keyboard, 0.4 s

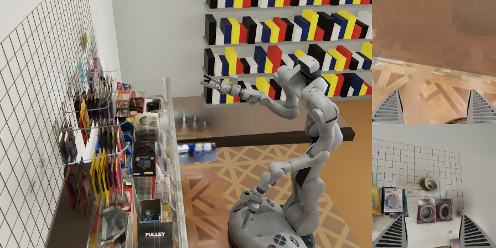R 115 947 1889, -94 -26 21, 22 0 98, 95. L 327 1627 1338, -47 87 -15, -28 2 96, 119. Base. Camera 1446, 0 56 83, 100 0 0

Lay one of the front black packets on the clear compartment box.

B 15 -12 2.2
